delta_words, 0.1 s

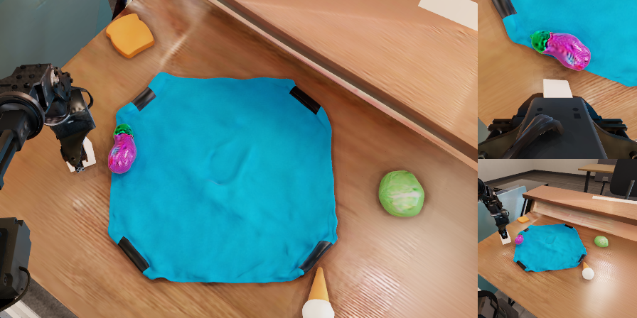R -209 693 301, 1 100 -3, 38 -3 -92, 30. Camera 754, 0 93 38, 100 0 0

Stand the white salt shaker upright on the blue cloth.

R left 1 up 5 away 1 tipaway 2 close 30
